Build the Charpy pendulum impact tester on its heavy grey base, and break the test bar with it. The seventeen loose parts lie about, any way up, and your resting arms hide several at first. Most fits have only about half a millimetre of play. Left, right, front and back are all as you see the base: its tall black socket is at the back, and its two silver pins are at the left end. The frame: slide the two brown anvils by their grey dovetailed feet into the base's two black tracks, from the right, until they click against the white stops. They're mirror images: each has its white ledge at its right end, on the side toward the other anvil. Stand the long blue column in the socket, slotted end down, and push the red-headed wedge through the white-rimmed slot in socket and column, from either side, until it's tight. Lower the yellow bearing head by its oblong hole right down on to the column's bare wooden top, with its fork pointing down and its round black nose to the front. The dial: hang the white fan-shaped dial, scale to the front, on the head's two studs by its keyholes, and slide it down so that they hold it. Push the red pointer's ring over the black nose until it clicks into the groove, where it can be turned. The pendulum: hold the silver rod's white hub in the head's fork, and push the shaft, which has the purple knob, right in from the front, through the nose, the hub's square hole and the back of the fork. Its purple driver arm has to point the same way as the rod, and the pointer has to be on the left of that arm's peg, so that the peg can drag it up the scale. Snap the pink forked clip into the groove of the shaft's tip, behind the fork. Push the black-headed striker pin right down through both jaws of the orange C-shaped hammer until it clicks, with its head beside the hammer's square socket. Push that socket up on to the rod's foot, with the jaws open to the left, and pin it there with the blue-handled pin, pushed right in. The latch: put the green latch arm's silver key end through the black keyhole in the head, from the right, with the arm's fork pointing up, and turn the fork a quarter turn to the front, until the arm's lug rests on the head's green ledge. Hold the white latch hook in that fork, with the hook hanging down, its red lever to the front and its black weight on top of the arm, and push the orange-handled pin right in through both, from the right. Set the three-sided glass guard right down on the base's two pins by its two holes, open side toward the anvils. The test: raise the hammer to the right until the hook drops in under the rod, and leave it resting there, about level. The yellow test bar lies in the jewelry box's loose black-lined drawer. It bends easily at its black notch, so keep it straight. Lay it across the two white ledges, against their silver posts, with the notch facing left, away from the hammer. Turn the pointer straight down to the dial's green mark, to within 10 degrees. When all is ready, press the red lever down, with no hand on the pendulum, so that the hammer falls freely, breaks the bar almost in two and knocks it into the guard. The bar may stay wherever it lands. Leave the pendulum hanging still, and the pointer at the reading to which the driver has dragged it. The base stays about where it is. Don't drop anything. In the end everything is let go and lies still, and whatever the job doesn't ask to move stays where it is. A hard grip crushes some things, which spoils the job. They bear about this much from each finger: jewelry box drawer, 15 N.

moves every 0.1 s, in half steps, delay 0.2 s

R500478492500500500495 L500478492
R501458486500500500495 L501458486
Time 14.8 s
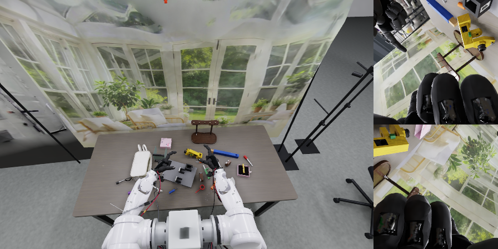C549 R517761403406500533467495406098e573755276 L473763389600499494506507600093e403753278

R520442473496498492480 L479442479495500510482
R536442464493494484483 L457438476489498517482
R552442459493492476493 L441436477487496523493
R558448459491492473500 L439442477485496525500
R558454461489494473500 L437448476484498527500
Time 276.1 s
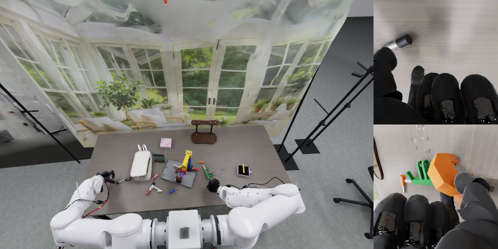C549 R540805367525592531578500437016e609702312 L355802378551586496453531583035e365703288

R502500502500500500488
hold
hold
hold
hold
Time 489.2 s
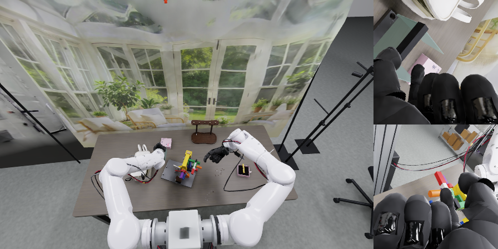C549 R521734381410485460513401509024e599684329 L438788425476597503509499600028e404690342

L500514500
L500516500
L500512500
L500512500
L498514502
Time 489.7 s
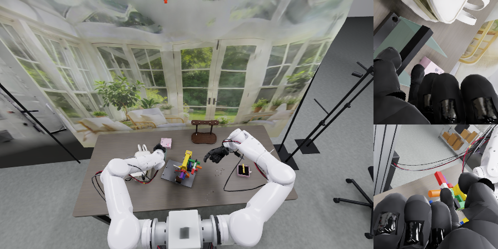C549 R521734381410485460513401509024e599684329 L438791425476597502509500600028e404692342

L498516500
L500512500
L502508500500502500488
L500506500500502500488
L500506500500500500494
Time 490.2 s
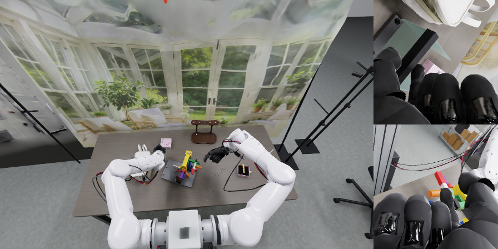C549 R521734381410485460513401509024e599684329 L437794425476597502509500600026e405694343

L500506500
L500504500
hold
hold
hold
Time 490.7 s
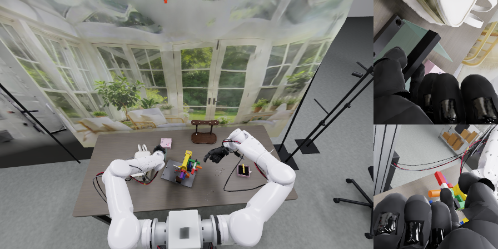C549 R521734381410485460513401509024e599684329 L437795425476597502510500600018e405695343

L500500500500502500483
L500500500500502500483
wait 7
L500478500
L500456500
L504448496502512500496
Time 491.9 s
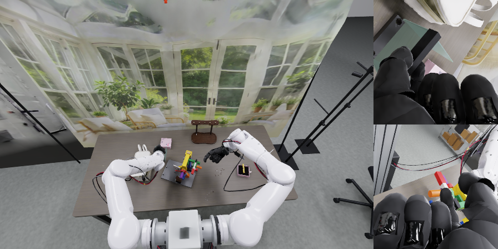C549 R521734381410485460513401509024e599684329 L437795425476597502510500599008e405694342

L509454488502526500496
L509472480500534500496
L509482480500538500496
L509488478500538500496
L507490478502536500496
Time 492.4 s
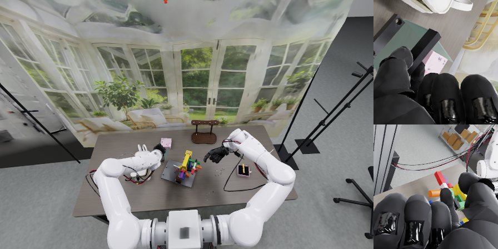C549 R521734381410485460513401509024e599684329 L439786422476597506526500597008e399687340

L507488480502536500496
L507490480500538500496
L509488482500538500496
L507490480500536500496
L507490482502536500496
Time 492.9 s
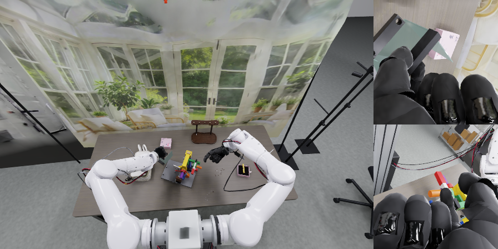C549 R521734381410485460513401509024e599684329 L442784416480597515561500579008e394682336

L507490482502536500496
L507488484502536502496
L507488484502536502496
L507488484502536500496e494500496
L509490484500538500496e498502498
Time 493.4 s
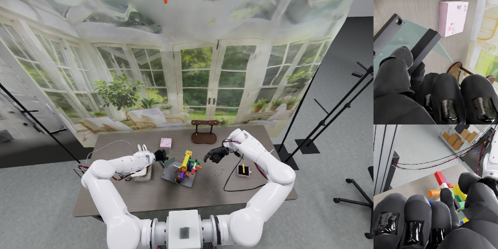C549 R521734381410485460513401509024e599684329 L445782410486597521584500554008e392679334

L509488486500536500496
L511488487502536500496
L511490483502538500496
L511492483502538500496
L511492485502536500496
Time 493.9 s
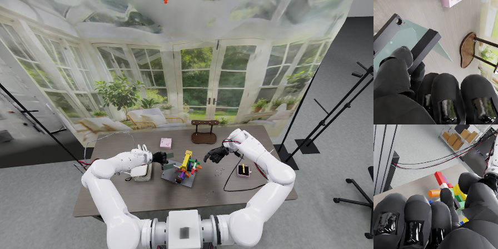C549 R521734381410485460513401509024e599684329 L447780404494597525597500522008e393679335

L511492485500536502496
L511492485500538502496
L513492483502538500496
L511504485502536500496
L511512485500534500496
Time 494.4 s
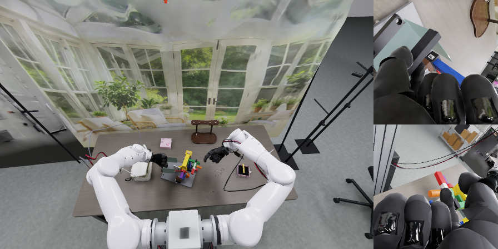C549 R521734381410485460513401509024e599684329 L450778399502597526599501488008e397679338

L508510492500520500496
L504512500
L502514502
L504516500
L504516500
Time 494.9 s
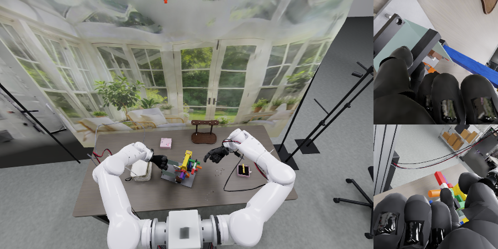C549 R521734381410485460513401509024e599684329 L451780396507597525595501470008e402682341

L504514502
L504514502
L506510502
L506504500
L506498502
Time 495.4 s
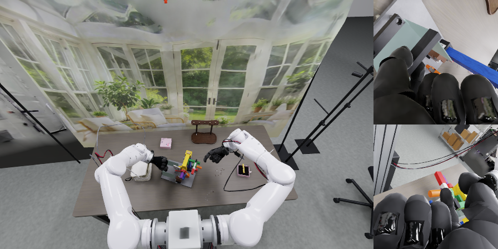C549 R521734381410485460513401509024e599684329 L451784396506597525595501470008e402685341

L506496502
L506496502
L506496502
L504498502
L504498502
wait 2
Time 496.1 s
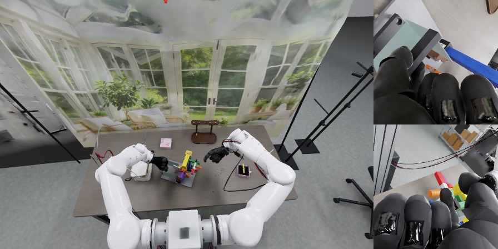C549 R521734381410485460513401509024e598684329 L451784396507597525595501470008e403685341

hold
hold
R492478500508490492540
R482454499519478487540
R472436498525472485530
R470436498525472485513
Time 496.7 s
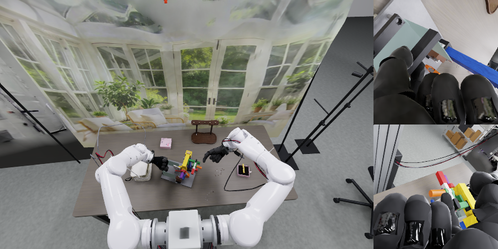C549 R521733381410488458510401508044e598683329 L451784396507597525595501470008e403685342

R472438498525472485506
R472438500525472483500
R472440502525474483500
R472442500525472485500
R474448499523472485500
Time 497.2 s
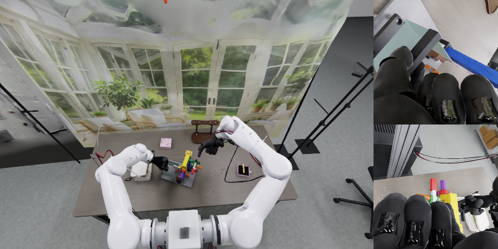C549 R515719380423510437497401488072e591672334 L451784396507597525595501470008e403685342

R474450501523472485500e452442507
R472458500525470487500e452444503
R474464501525470487500
R476474499523470489500
R474480499521470491500
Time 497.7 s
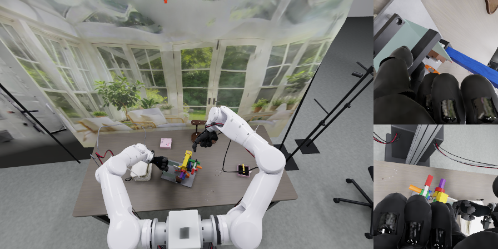C549 R507706380446535424491407464072e579658337 L451784396507597525595501470008e403685342

R474484499521470491500
R472486498521468491500e458466498
R472488498521468491500e458466496
R476492499521468491500
R476496499521468491500
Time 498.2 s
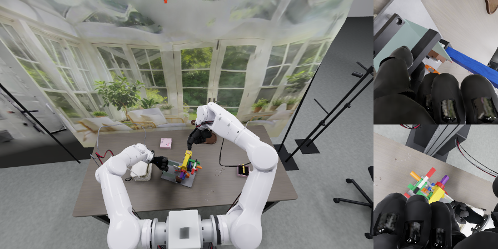C549 R501702380471553420497416446072e569651338 L451784396507597525595501470008e403685342

R474496499520468493500
R472498496520466493500
R474500497518466493500e470478492
R472506494518466495500e472478490
R476510497518466495500
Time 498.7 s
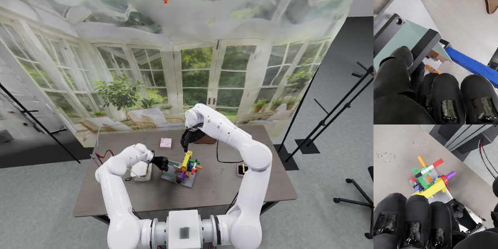C549 R496701380495567426508426433072e563647337 L451784396507597525595501470008e403685342

R478514497516466495500
R474514497516466495500
R474516497516464495500
R474516495516464495500
R474518495514464495500
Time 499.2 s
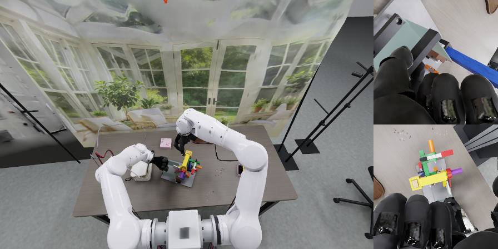C549 R490704380518577439526436427072e557644336 L451784396507597525595501470008e403685342

R474520495514464495500
R474524495514466497500
R474526495514466497500
R474530495514464495500
R474536495514464495500
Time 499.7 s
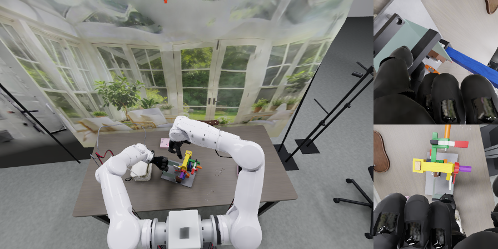C549 R483709379539584462549446431072e553643336 L451784396507597525595501470008e403685342

R474540493514464495500
R476542493512464495500
R476544493512464495500e493518516
R476548493512464495500e493522518
R472550490510464497500
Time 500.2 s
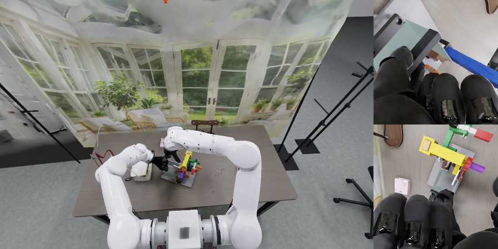C549 R476718379551585489567453443072e550644338 L451784396507597525595501470008e403685342

R472550490510464495500
R476556493512464495500
R476562493512464495500
R478570491512466495500
R478574491512468495500
